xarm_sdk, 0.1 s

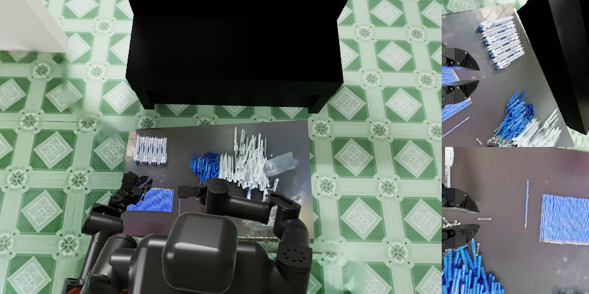R 276 55 53, -3 20 -98, 99 12 -1, 18. L 317 290 149, 60 -30 -74, -45 -89 0, 16. Camera 80 -37 1467, 30 1 -95, 8 -100 1
right.set_servo_cartesian([276.3, 54.8, 52.5, -179.5, -11.9, 96.5])
right.set_gripper_position(166)
left.set_servo_cartesian([316.7, 289.9, 149.1, 180.0, -42.1, -26.6])
left.set_gripper_position(142)

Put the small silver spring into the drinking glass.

right.set_servo_cartesian([275.5, 54.0, 51.0, -179.5, -11.7, 96.6])
right.set_gripper_position(161)
left.set_servo_cartesian([316.7, 289.9, 148.9, 179.9, -42.1, -26.6])
left.set_gripper_position(144)
